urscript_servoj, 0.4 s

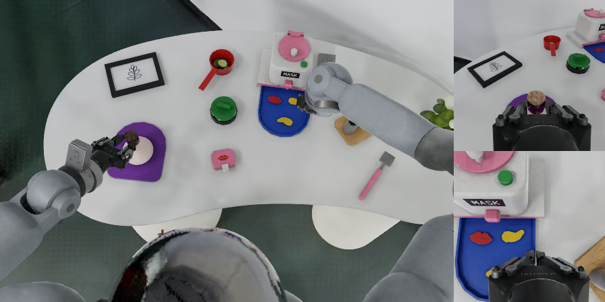R joints 9 54 -73 75 135 -31 50, 605 -225 14, 29 -4 -96, -10 -99 1, 4. L joints 86 -25 -17 -119 -61 25 -12, 466 238 95, 72 -31 -62, -40 -92 0, 31. Camera 2 -20 1143, 39 2 -92, 4 -100 0
servoj([0.1559, 0.9443, -1.2661, 1.3091, 2.3632, -0.5339, 0.8725]) # right
rq_move(246) # right
servoj([1.4964, -0.4291, -0.3008, -2.0764, -1.0601, 0.4394, -0.2180]) # left
rq_move(176) # left

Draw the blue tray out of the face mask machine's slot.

servoj([0.1498, 0.8641, -1.2797, 1.4702, 2.3407, -0.4874, 0.8972]) # right
rq_move(255) # right
servoj([1.5155, -0.2862, -0.3611, -2.0105, -1.1430, 0.3674, -0.0903]) # left
rq_move(255) # left
